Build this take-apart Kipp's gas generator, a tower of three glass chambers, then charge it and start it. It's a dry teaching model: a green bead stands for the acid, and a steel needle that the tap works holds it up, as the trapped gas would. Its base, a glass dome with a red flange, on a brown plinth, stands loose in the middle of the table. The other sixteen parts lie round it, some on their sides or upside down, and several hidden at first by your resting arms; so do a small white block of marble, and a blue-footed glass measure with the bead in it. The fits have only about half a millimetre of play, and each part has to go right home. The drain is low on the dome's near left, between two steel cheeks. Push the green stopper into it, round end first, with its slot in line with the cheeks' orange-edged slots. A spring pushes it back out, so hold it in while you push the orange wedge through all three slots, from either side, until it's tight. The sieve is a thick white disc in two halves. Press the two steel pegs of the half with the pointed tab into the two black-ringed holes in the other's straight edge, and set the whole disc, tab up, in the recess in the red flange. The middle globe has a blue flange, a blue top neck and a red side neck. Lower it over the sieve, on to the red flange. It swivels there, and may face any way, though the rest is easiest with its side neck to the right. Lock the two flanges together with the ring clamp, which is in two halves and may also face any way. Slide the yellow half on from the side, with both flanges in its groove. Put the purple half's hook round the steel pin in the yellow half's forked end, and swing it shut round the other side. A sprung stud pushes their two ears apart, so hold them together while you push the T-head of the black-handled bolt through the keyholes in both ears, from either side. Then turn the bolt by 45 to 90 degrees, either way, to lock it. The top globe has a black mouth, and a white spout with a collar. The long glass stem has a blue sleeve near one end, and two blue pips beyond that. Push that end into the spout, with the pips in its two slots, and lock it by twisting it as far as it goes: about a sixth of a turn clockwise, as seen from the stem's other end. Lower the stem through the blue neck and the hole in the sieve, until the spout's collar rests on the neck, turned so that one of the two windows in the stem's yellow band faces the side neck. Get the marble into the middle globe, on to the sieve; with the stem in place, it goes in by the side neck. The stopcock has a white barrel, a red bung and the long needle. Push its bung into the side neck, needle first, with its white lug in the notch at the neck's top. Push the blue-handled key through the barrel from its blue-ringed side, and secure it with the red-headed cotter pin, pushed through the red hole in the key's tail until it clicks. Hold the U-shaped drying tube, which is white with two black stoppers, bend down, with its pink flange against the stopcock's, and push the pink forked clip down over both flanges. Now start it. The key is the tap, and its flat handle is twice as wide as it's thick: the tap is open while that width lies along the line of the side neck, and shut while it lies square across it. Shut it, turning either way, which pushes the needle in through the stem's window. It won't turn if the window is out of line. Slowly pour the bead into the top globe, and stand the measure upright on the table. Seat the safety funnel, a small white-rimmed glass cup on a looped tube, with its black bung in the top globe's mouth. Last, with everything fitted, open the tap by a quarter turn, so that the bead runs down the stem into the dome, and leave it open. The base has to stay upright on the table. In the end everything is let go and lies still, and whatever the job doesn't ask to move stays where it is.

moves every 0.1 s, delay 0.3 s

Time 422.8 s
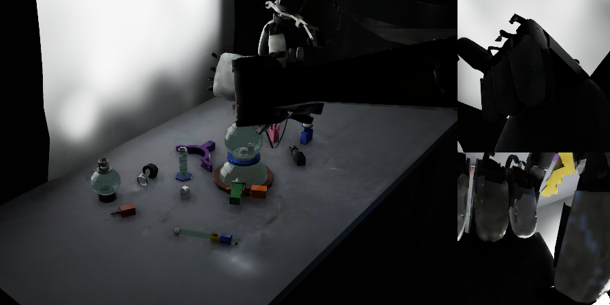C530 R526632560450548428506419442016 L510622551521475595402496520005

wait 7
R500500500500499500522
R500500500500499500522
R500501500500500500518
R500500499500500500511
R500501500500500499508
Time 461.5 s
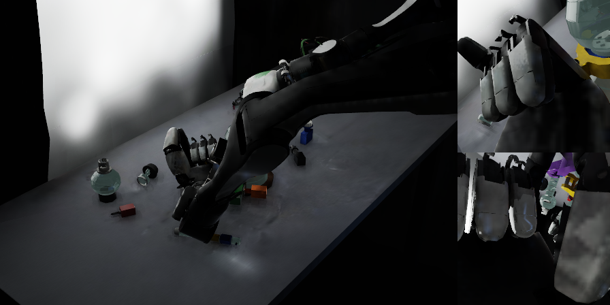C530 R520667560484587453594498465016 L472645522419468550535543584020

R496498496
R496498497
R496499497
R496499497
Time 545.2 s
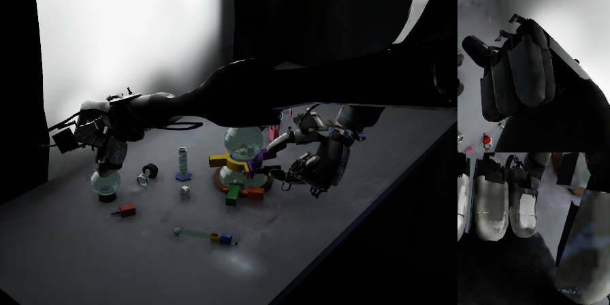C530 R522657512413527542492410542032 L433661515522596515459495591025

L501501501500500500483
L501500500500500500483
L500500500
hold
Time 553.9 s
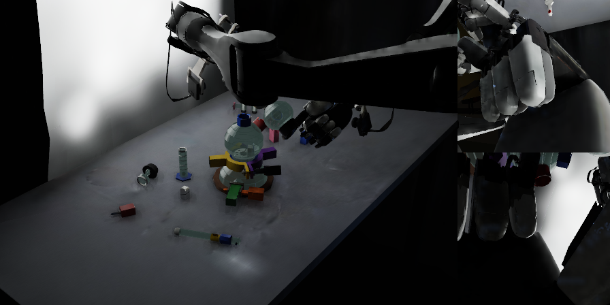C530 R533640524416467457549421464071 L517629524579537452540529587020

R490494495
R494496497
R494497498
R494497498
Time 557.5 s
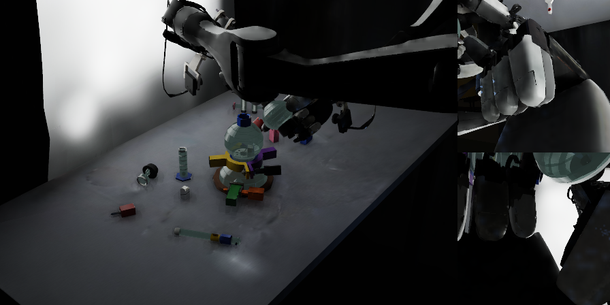C530 R525635520417465456552423464062 L514624526579536451541529587033

L501499502
L501500500
hold
hold
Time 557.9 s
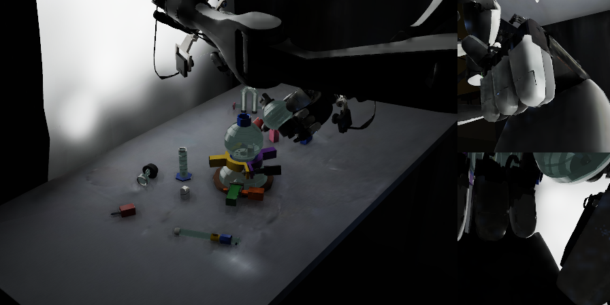C530 R525635520417465456552423464062 L512618529580536452540528587033

L492499493501501503500
L484498487502501505500
L476502480504502507500
L472506477506502508500
L474509477505502507500
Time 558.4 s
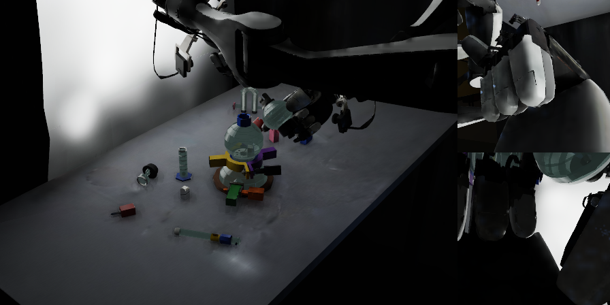C530 R525635520417465456552423464062 L509619527578539451540529587033

L475513478505502507500
L476518478506503507500
L478519479505503506500
L478521478505503507500
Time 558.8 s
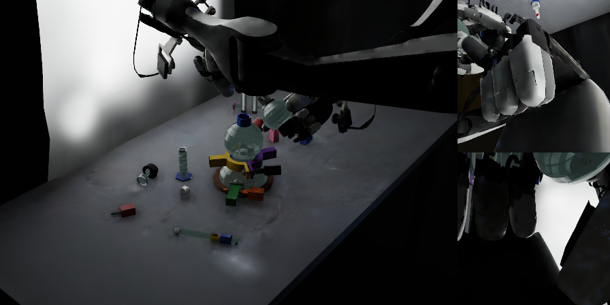C530 R525635520417465456552423464062 L499622520570552451541526587033

L478523478506504507500
L480523479506504506500
L479525478505503506500
L479527478506503507500
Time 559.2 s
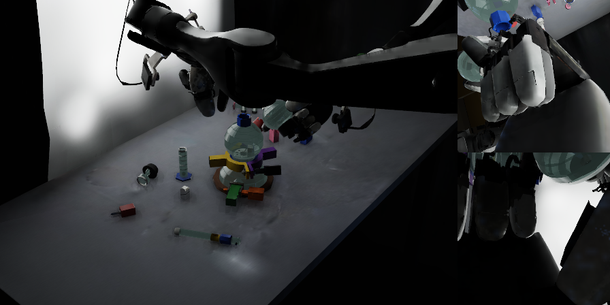C530 R525635520417465456552423464062 L490630513560564452546522586033

L481526478505503507500
L481526477505502507500
L481527478505502507500
L482527478504502507500
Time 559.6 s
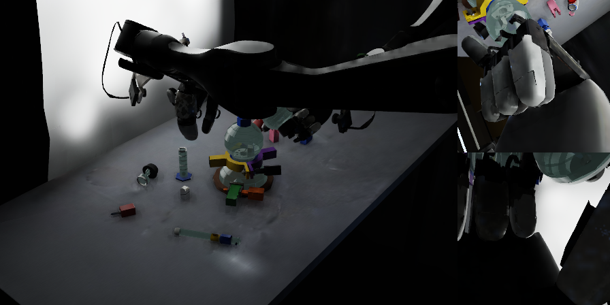C530 R525635520417465456552423464062 L482640506550574455549519585033

L481528477504501507500
L480528477504500507500
L480528475503499507500
L480529475503498507500
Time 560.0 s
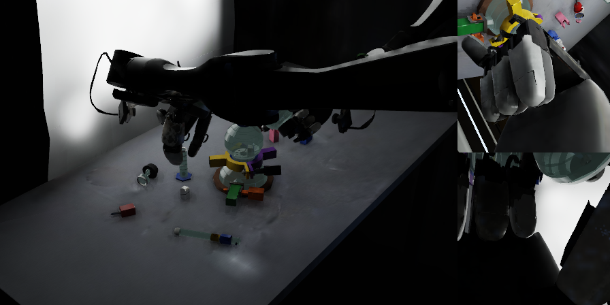C530 R525635520417465456552423464062 L476649501540583461552514584033

L480530476502498507500
L482529477500498506500
L489519483499498504500
L492516487499498503500
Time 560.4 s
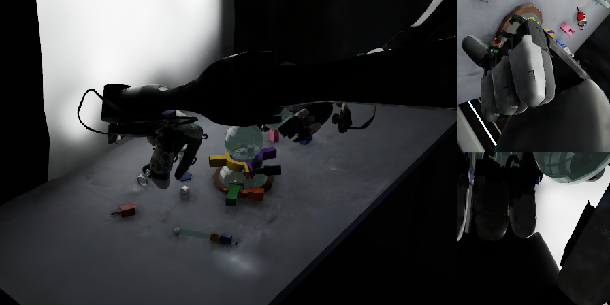C530 R525635520417465456552423464062 L469659494532589468551512585033

L492514490501498503500
L493513490500498503500
L493512489499498502500
L495509493500498502500
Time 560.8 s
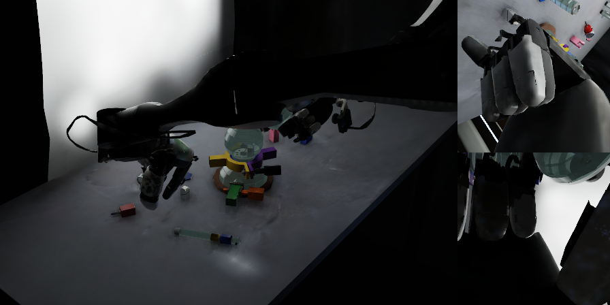C530 R525635520417465456552423464062 L465666490528592471548512587033

L495508494
L497507494
L497507495500499501500
L496507495
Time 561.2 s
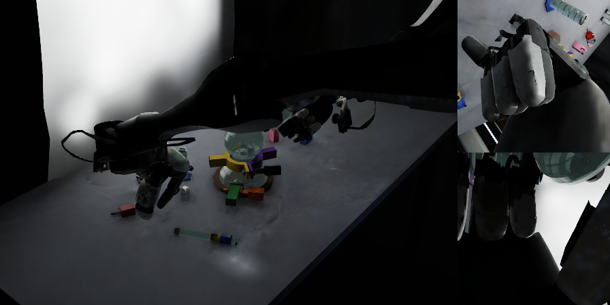C530 R525635520417465456552423464062 L462669487526592471545515588033

L497506495500499501500
L498504497
L500502499
hold
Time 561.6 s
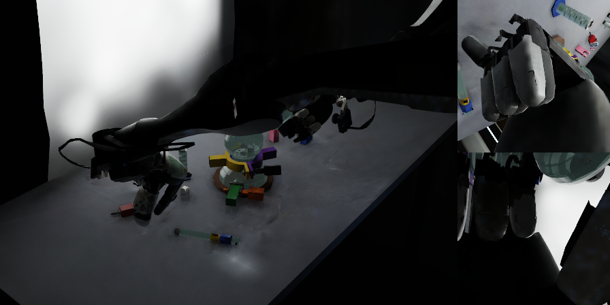C530 R525635520417465456552423464062 L461672485525593472544515589033

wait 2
L507500499501499499500
L515500498502497497500
L528502494502495494496
L535503490502494493500
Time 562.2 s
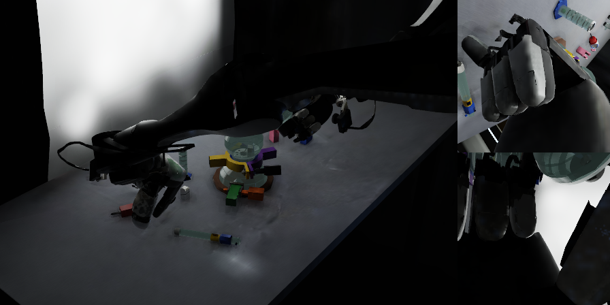C530 R525635520417465456552423464062 L461672485525593474543514589033

L534504488501495493500
L535504487501495493500
L537503487501493492500
L534503487500494493500
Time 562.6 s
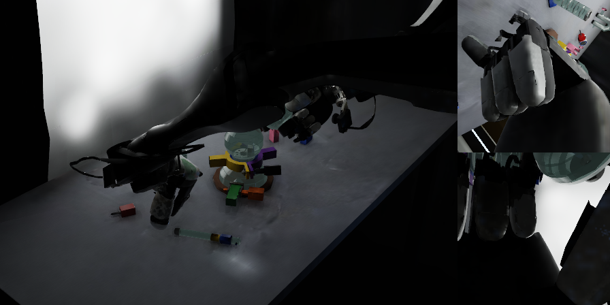C530 R525635520417465456552423464062 L472673484535592481537506593033

L533505487500495493500
L531505488500494494500
L528505488499495494500
L518503492499498496500
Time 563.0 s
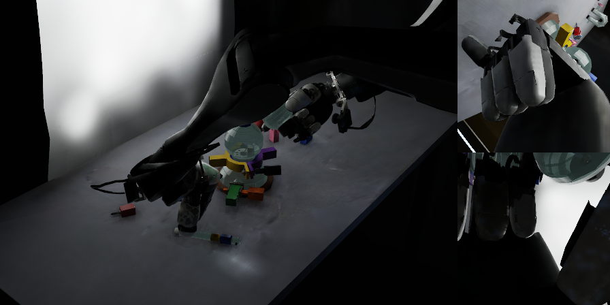C530 R525635520417465456552423464062 L484674482544589488528499596033

L513504495499499498500
L511505497500498498500
L513507496
L512506496500499498500
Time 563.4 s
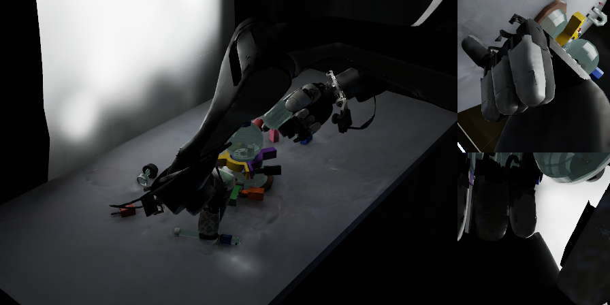C530 R525635520417465456552423464062 L491676479549587490523498597033

L511505498
L509506498
L507506499
L507507499
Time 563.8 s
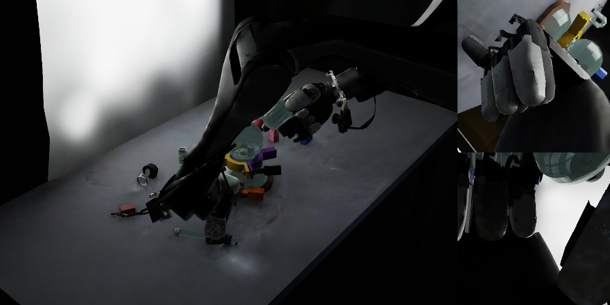C530 R525635520417465456552423464062 L494677478550586491521498598033

L506507499
L506505500500500499468
L506505500499500499468
L506505502500500499481
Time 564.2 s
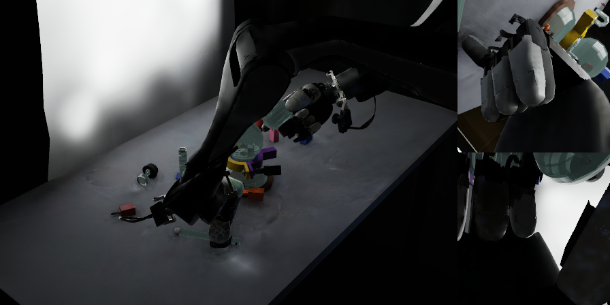C530 R525635520417465456552423464062 L495679478550586492521497598033

L506504502500500499486
L506504501500501499486
L506503502500501499486
L506503501
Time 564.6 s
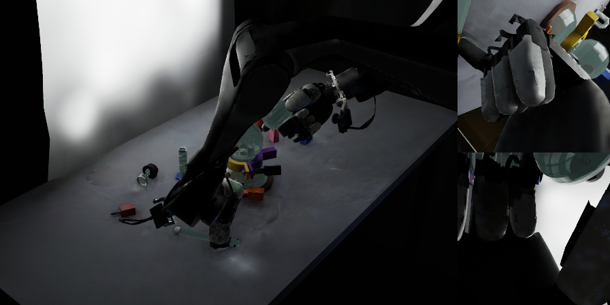C530 R525635520417465456552423464062 L495679477550586492520498598017

L505503501
L505503501
L505503501
L505503501
L505503501
L505503501
L505503501
L505503501
L505503501
L505503501
L505503501
L505503501
L505503501
L505503501
R502496506500502498490 L504496502
R504492511500505496490 L503489504
R501489518503508494490 L498478511503501500490
R497488523506508493490 L488467516505500502490
R495487521505508495490 L482466516506499504490
R493488519505507495490 L479465517506499505490
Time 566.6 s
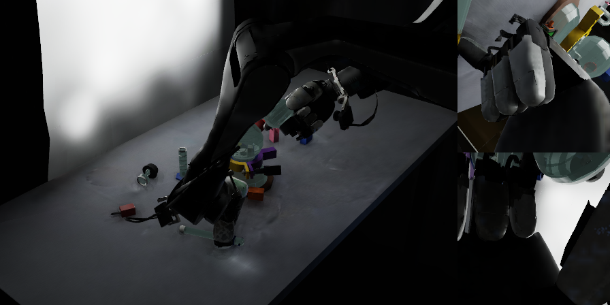C530 R526635522414471458546421460062 L499678479552585490522498597017

R492493518507505494490 L481465519506500504490
R490492518507504494490 L482463523507501504490
R492493512505503497490 L485474514505500503490
R491494512505503496490 L484475514505499503490
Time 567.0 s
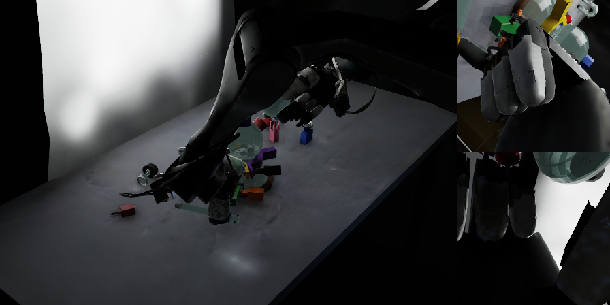C530 R524632530408484463534421449062 L495667486549587495523492597017

R491497511507501493490 L484473517504500503490
R489495514508501493490 L481466524506500504490
R490494510505502497490 L482473517506499504490
R491494509505501496490 L482475518505499504490
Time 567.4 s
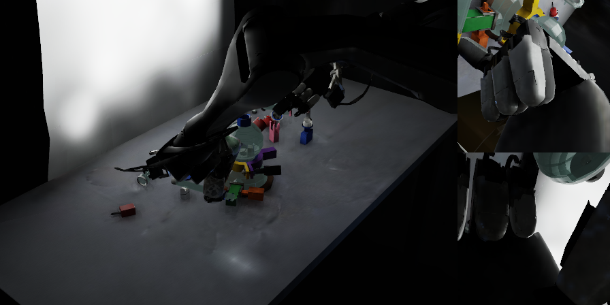C530 R522632535407496464526424440062 L493659493548588498526488596017

R492496509507499493490 L484476520503501503490
R489494513507500492490 L483470530506501503490
R490494509504501496490 L486478521506500502490
R491493507504501496490 L487480521505499502490
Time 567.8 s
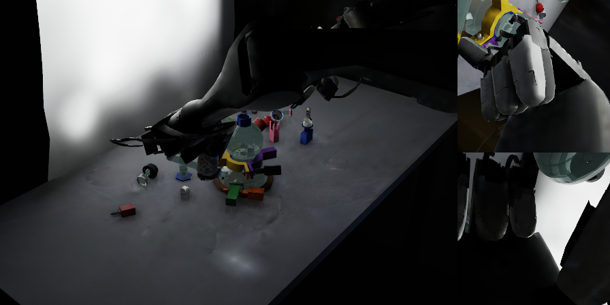C530 R520631540407508464520428433062 L489651500545589501529485595017

R492495508507499493490 L486481522502500503490
R490492510508499491490 L484475531504499504490
R491493507505500495490 L487480522504499503490
R491492506504500496490 L488482522503499502490
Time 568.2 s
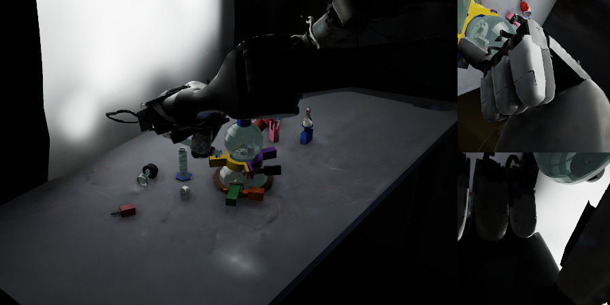C530 R518629544408520465513432428062 L486645510542591503532482593017

R493494508507499493490 L487482524502499503490
R491492511508500492490 L485478531504498503490
R492493506505500495490 L490483522503498501490
R491496506505500496490 L491484521503498502490
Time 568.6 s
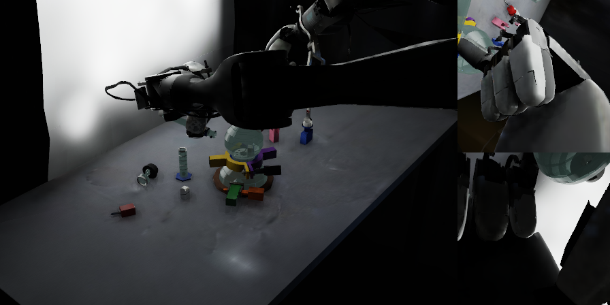C530 R515627547412531466508438422062 L483639520538592505533481592017

R491500509508500494490 L490482524502498503490
R489500513510501494490 L487479529503498503490
R491499507506501497490 L492484521503498502490
R490506506506501498490 L494485521503498502490
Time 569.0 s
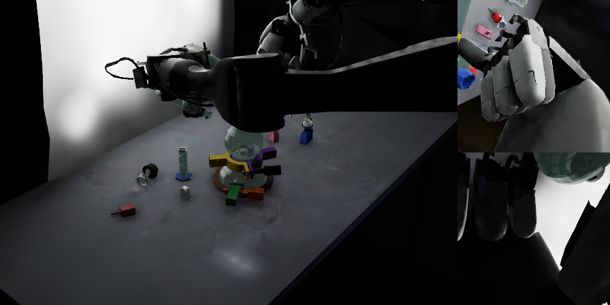C530 R513626551415542469503445417062 L481633530535593508533480592017

R490514510509501497490 L493483524503498502490
R489519514511502497490 L492480530504498502490
R493515507507501498490 L494485520503498501490
R497508501503500499490 L496488521504498502490
